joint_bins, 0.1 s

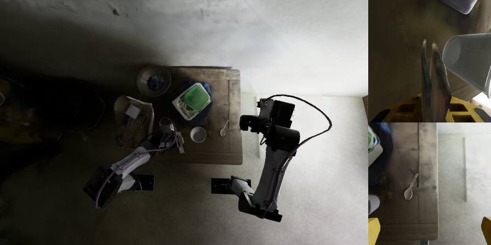R joints -13 78 97 -83 -6 -10, 280 -304 303, 46 0 -89, -1 -100 0, 94. L joints -36 81 32 -4 23 -59, 223 20 53, 23 -64 -73, 18 -72 68, 12. Camera 59 -27 1050, 26 3 -96, 4 -100 -2

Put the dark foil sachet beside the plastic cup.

128 128 128 128 128 128 255 127 131 129 129 127 128 0
